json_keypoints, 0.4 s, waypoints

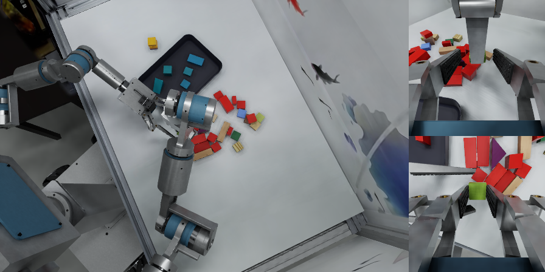R 453 -89 99, -1 0 -100, 17 -98 0, 29. L 451 -72 99, 14 -85 -50, -99 -17 1, 55. Camera 379 -265 1096, 11 12 -99, 70 -71 0
{"right": {"points": [454.1, -89.4, 218.9, 449.0, -65.2, 99.0, 457.4, -113.1, 98.8]}, "left": {"points": [433.4, 30.1, 158.9, 413.7, -78.5, 98.8, 487.3, -65.9, 98.3]}}

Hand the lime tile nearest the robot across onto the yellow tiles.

{"right": {"points": [450.7, -74.8, 219.0, 448.4, -65.2, 99.0, 451.9, -84.9, 99.0]}, "left": {"points": [433.8, 29.5, 159.7, 433.6, -75.7, 99.3, 468.2, -69.8, 99.1]}}
